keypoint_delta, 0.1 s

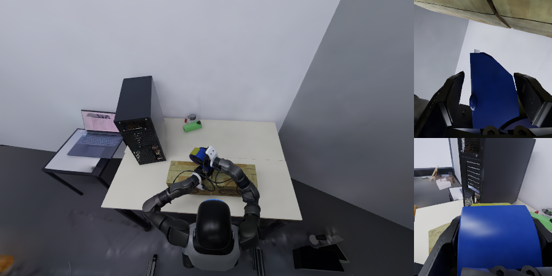R -54 743 507, -84 11 53, 53 -5 85, 58. L 1 821 469, 61 24 76, -78 33 53, 62. Camera 1055, -1 77 64, 100 1 0

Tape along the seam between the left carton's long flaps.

R512498511516496526486499477 L478489475493505503501499502
